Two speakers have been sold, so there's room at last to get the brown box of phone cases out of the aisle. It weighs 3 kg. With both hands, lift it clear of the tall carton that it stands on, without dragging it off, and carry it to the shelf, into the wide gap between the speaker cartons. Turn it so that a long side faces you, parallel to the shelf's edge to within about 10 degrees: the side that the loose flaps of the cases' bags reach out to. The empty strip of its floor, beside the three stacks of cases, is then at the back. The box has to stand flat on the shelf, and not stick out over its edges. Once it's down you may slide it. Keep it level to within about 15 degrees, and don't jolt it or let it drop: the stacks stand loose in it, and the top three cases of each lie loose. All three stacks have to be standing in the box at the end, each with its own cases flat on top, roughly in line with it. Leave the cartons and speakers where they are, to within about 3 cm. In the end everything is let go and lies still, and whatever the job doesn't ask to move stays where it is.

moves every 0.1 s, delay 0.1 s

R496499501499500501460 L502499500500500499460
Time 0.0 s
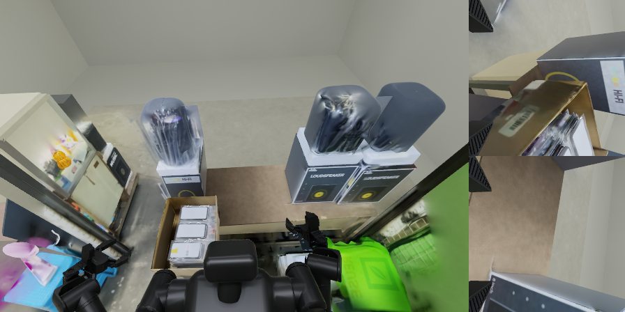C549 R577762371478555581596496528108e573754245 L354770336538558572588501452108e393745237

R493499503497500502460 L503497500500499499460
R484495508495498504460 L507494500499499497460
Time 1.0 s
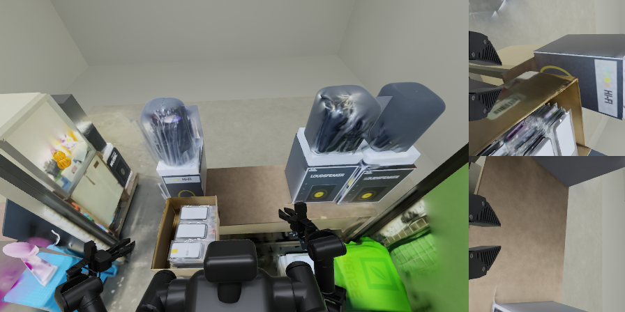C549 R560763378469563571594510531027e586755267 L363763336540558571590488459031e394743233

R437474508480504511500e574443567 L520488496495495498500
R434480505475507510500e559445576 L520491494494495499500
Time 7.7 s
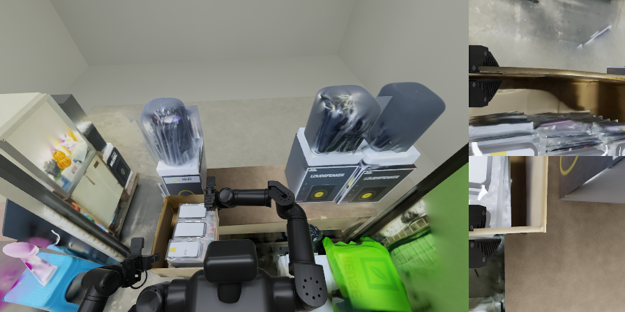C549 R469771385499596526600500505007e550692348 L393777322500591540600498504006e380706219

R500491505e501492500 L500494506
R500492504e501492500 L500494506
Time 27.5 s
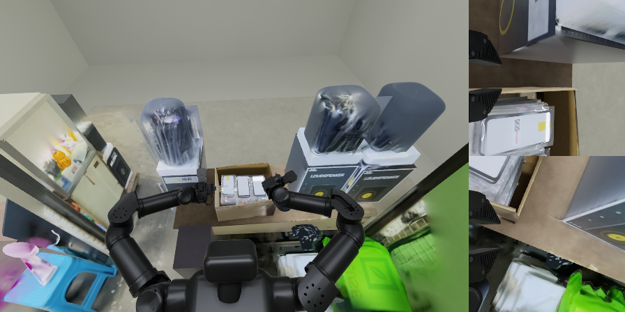C549 R559759386524596514546502411042e604682327 L456762412497584554600500506042e388682327

R511504486499497500540 L499502482499501500540
R506503491499499500540 L500501491499501500540
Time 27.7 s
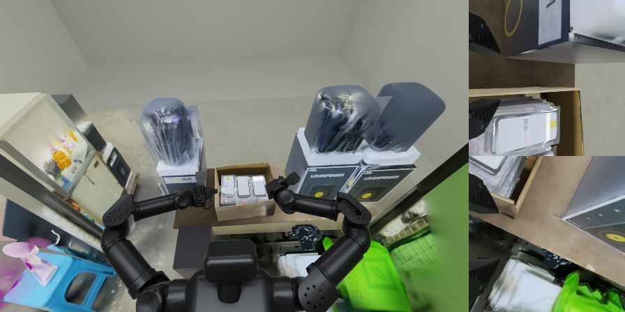C549 R562759384523596515549502413068e608681323 L455761408497584554600500505068e386683325

R503504494498500500533 L502502495499501499534
R502503496498500500520 L501503497499501500521
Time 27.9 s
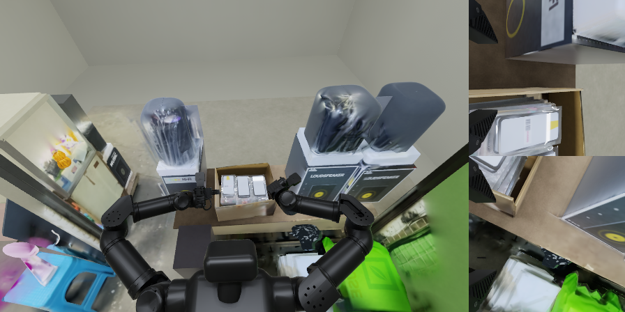C549 R563759383523596516550502413093e609681322 L455761407497584554600500505092e385682325

R502503496499500500509 L502503497499501500509
R502503496 L502503497
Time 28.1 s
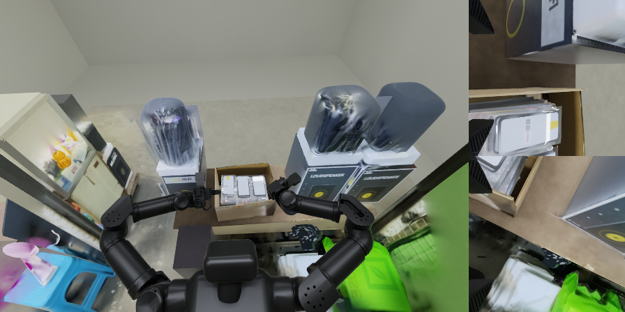C549 R563759383523596516550502414106e609681322 L455761407497584554600500505107e385682324

R502503496 L502503497
R501503497 L501503497
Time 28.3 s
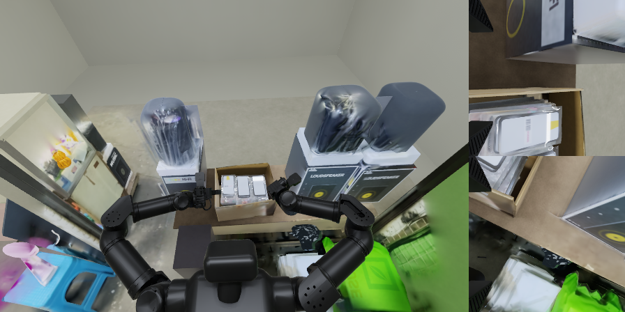C549 R563759383523596516550502414108e609681322 L455761407497584554600500505108e385682325

R501502497 L501502498
R501501498
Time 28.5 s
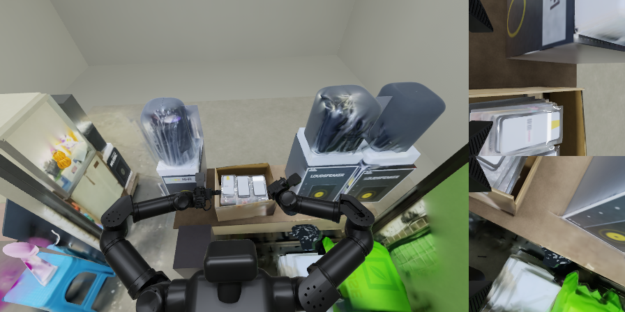C549 R563760382523596515550502413108e609681322 L455761406498584554600500504108e385683325

hold
hold
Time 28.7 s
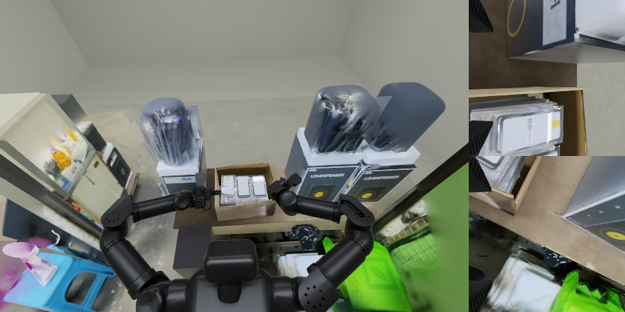C549 R563760382523596515550501413108e609681322 L455762406498584554600500504108e385683325

hold
hold
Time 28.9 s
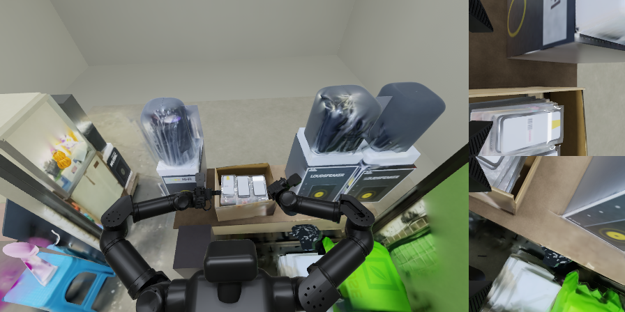C549 R563760382523596515550501413108e609681322 L455762406498584554600500504108e385683325

hold
hold
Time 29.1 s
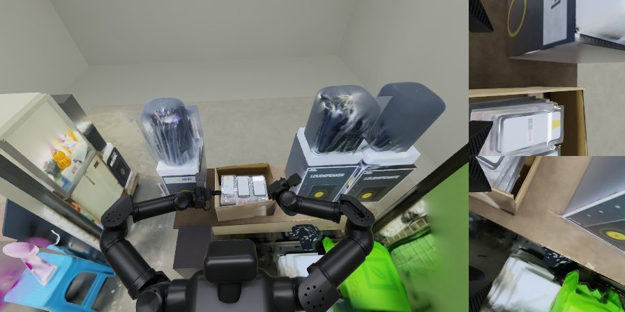C549 R563760382523596515550501413108e609681322 L455762406498584554600500504108e385683325

hold
hold
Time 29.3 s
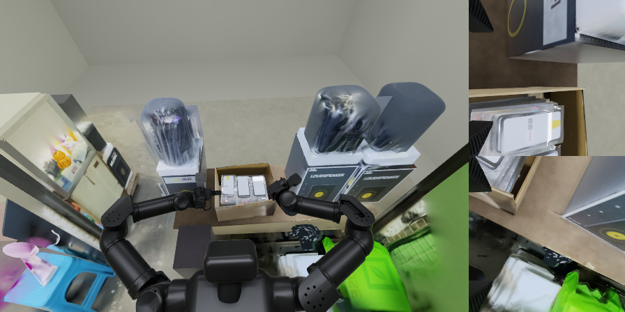C549 R563760382523596515550501413108e609681322 L455762406498584554600500504108e385683325

hold
hold
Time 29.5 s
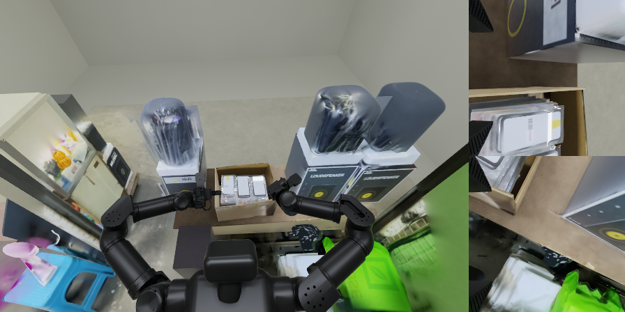C549 R563760382523596515550501413108e609681322 L455762406498584554600500504108e385683325

hold
hold
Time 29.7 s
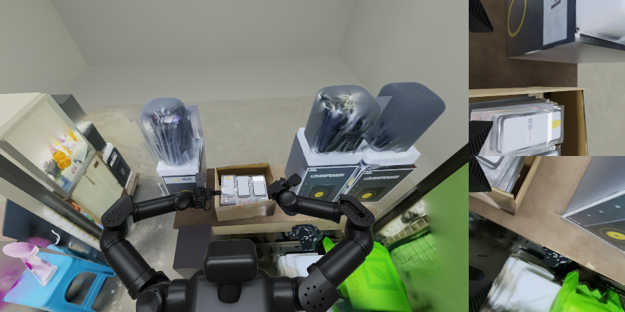C549 R563760382523596515550501413108e609681322 L455762406498584554600500504108e385683325

done
